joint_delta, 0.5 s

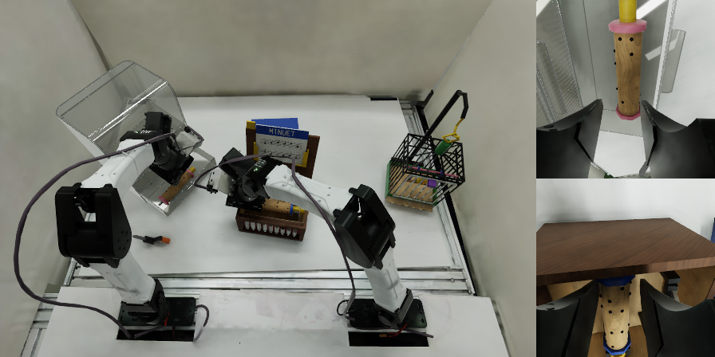R joints 52 122 101 -48 1 -30, 302 53 84, 23 26 -94, 97 -16 19, 41. L joints -2 103 77 -45 1 34, 377 311 97, 32 -2 -95, -56 -81 -17, 40. Camera -80 2 882, 50 1 -87, 1 -100 -1

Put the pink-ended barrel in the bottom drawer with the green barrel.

R508463610298521519499 L451518501554501436485
